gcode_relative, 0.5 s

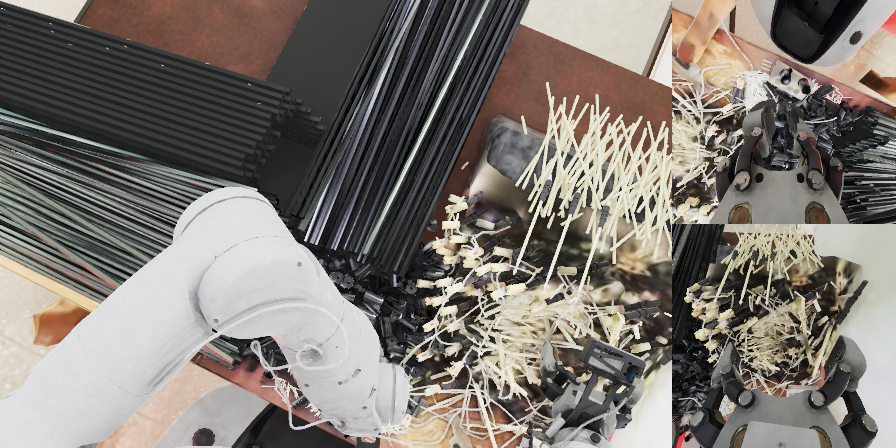R 461 -241 248, 81 13 -57, 18 -98 3, 120. L 215 -14 110, -12 -7 -99, -51 86 0, 16. Camera 224 31 1216, 20 14 -97, 56 -83 0

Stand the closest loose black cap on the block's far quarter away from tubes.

T2 G91 G1 X1.1 Y-11.2 Z-21.1 A0.3 B-0.1 C-12.8 S10.5
